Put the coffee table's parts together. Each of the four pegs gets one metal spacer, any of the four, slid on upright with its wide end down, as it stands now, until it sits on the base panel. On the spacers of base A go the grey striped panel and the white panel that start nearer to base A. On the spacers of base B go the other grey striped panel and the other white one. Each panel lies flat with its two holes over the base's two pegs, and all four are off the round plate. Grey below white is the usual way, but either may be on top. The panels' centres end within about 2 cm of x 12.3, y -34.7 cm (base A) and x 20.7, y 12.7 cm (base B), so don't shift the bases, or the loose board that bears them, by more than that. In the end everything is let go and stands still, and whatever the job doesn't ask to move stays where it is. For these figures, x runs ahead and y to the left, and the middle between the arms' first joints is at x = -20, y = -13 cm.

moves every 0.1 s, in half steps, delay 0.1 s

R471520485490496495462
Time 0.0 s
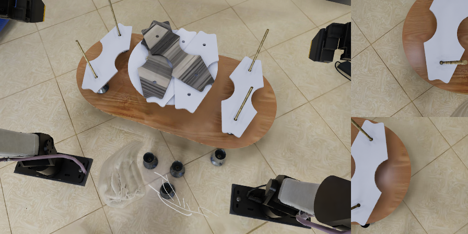C566 R587604328510589545598499480094 L412603364505585553599502487094

R445540471478490493462
R420556454472484487483
R415558446474484480500
R415562441473482473500
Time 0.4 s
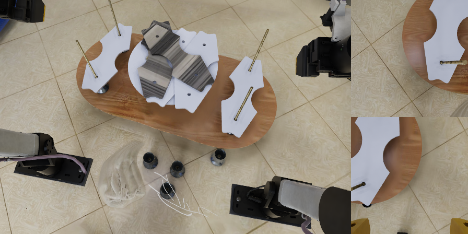C566 R573614322508595530600494495057 L412603364505585553599502487094

R420564442475480471500
R423568445480480469500
R426568448484482467500
R429570449492486465500
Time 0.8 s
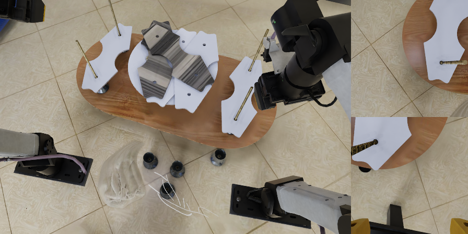C566 R557626312518597515596480519057 L412603364505585553599502487094

R429574456495490463500
R432582459503496461500
R431588463510502462500
R433588462525508468500
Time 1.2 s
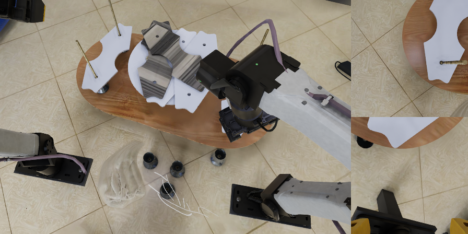C566 R543640303536592513586461535057 L412603364505585553599502487094

R433590462535512473500
R435590462548512480500
R437590461557512488500
R438588458565508502500
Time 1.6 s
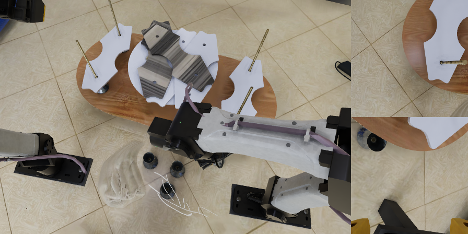C566 R531658294549583529577444530057 L412603364505585553599502487094

R438586458571506515500
R442576462570502530500
R445568465569498539500
R448554468564492547500
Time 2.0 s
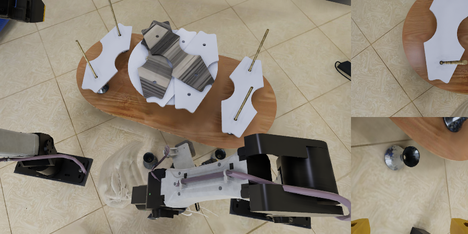C566 R521674284539573555581444517057 L412603364505585553599502487094

R451548469559488551500
R453538470551482554500
R454532472548476555500
R456524471542470557500
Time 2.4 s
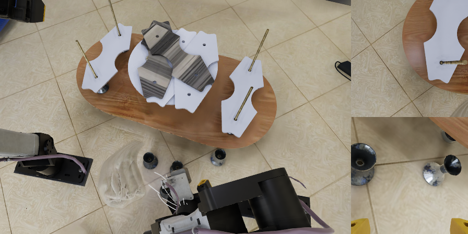C566 R514686277514564575591462516057 L412603364505585553599502487094

R458520471539466556500
R459514470537462555500
R459512468534460554500
R458514473532460552500
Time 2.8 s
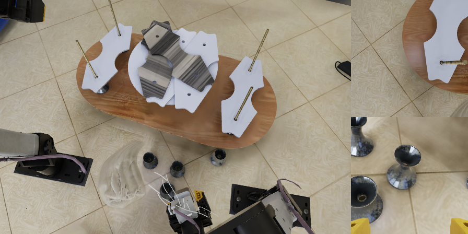C566 R509693272485554583594482528057 L412603364505585553599502487094

R457516475529460551500
R466514493524472536500
R476512509522482520500
R481510518519490506500
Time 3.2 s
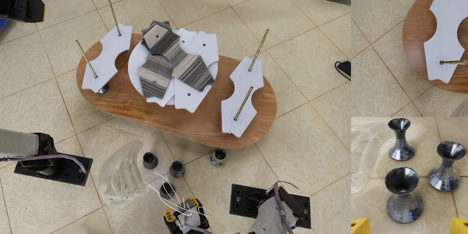C566 R503701268458540581590504544057 L412603364505585553599502487094

R486512520517492500500
R492502520516496496500
R497494516515498495500
R497490510512498498500
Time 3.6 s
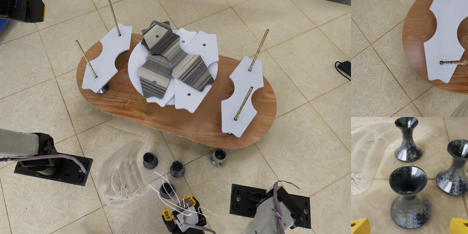C566 R501703270456538581588503547057 L412603364505585553599502487094

R494490506509498501500
R496490508509500501500
R496490508509500501500
R494492506508500504500
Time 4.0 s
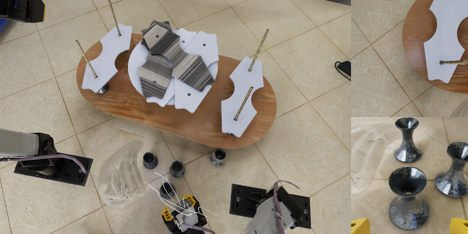C566 R501703270456538581588501547057 L412603364505585553599502487094

R494492506508500504500
R484506521508500504500
R476520534508500504500
R488514536513500495500
R496512537520498484500
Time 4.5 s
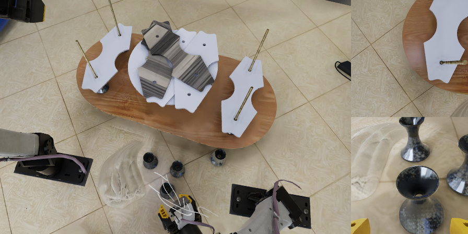C566 R498707273455538581589508546057 L412603364505585553599502487094

R490512531516498490500
R489510529516498490500
R498510530517498488500
R498510524515498488500
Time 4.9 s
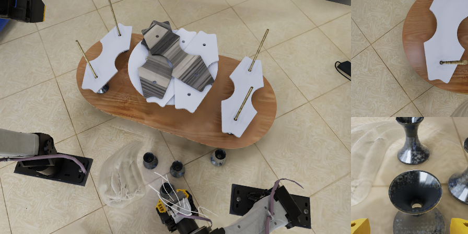C566 R495710276454536581588508547057 L412603364505585553599502487094

R498510524513500489500
R499506522512500491500
R496506518509502495500
R498508518508502493500
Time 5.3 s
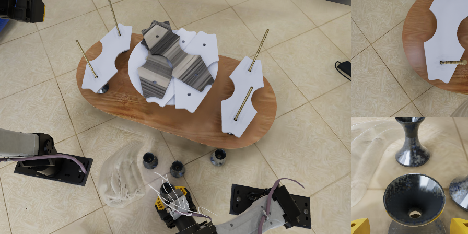C566 R495711278454535582588504548057 L412603364505585553599502487094

R496510518507502495500
R492508513
R495506508
R493502505
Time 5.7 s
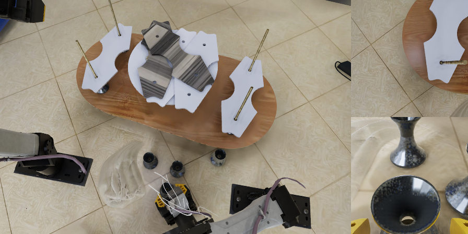C566 R495713280455535582588501548057 L412603364505585553599502487094

R492500503
R492500503
R492500503
R492500503
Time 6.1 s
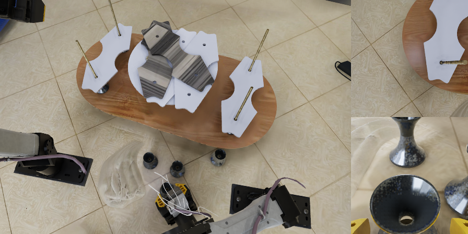C566 R495713280455535582588500548057 L412603364505585553599502487094

R492500503
R492500503
R494498502
hold
hold
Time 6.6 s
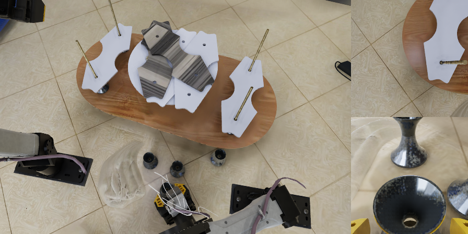C566 R494713280455535582588501548057 L412603364505585553599502487094

hold
R499498503501500502495
R501498502501500502495
R503498503502500499492
R505500502501500497492
R505500502501500497492
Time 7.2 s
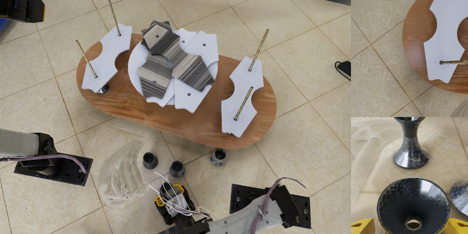C566 R494713280455534582588502548046 L412603364505585553599502487094

R505500502501500497492
R505498502502500499492
R505500502502500499492
R505500502501502497492
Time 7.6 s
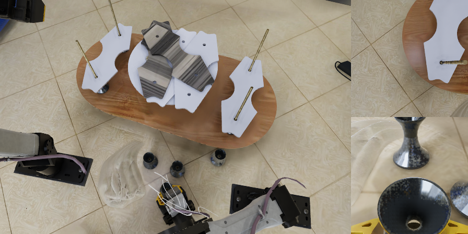C566 R494713280454534582588502548036 L412603364505585553599502487094

R505500502501502497492
R501496502500502500492
R497494499499502504492
R497494499499500504492
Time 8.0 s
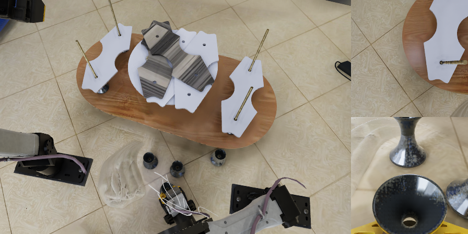C566 R495713281456534583588499548024 L412603364505585553599502487094

R497494499499500504492
R499498498499500503492
R502500499500500500492
R502500499500500500495
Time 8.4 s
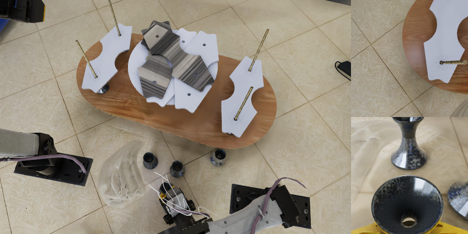C566 R494713281455534583588501547020 L412603364505585553599502487094

R502500499500500500495
R502500499500500500506
hold
hold
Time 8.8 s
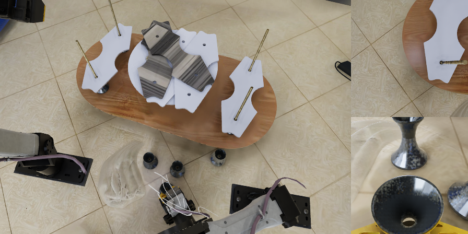C566 R494713281455534583588501547020 L412603364505585553599502487094

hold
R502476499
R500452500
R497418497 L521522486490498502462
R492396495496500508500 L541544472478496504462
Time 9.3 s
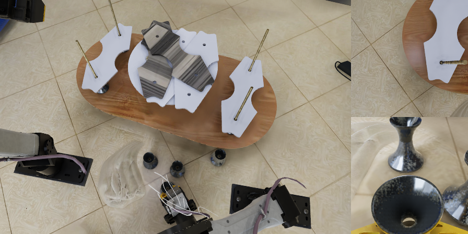C566 R496708281457534583588496547020 L413604364506585552599502487074

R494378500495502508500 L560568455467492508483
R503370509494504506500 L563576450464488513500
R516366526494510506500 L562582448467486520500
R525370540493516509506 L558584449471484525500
